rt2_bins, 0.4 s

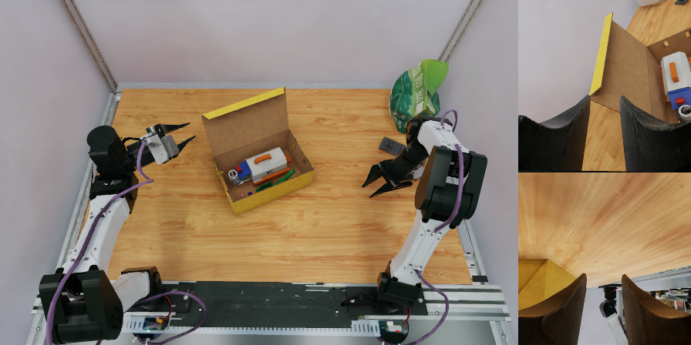R 298 -297 64, -18 38 -91, -91 -41 1, 38. L 335 196 291, 54 -84 0, -67 -43 -61, 29. Camera -162 10 956, 50 2 -87, 1 -100 -1

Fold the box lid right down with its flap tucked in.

0 128 128 128 128 128 128 147 135 132 114 98 178 119 168
